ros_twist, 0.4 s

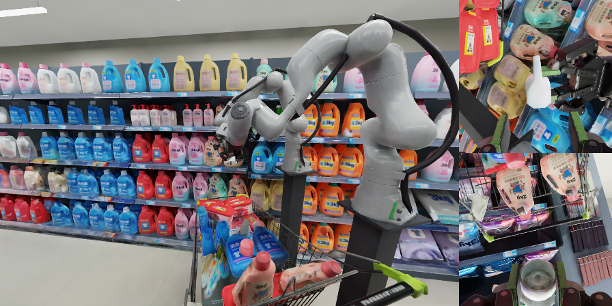R 483 -159 1132, -5 88 -47, -98 5 19, 36. L 501 -83 1194, -16 -75 -64, 21 -66 72, 60. Camera 734 706 1394, -24 -94 -23, -97 25 0

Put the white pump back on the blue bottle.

right_twist: {linear: {x: 0.001, y: 0.001, z: 0.000}, angular: {x: 0.00, y: 0.00, z: 0.00}}
right_gripper: {position: 0.000}
left_twist: {linear: {x: -0.004, y: -0.030, z: -0.025}, angular: {x: 0.02, y: 0.01, z: 0.00}}
left_gripper: {position: 0.060}
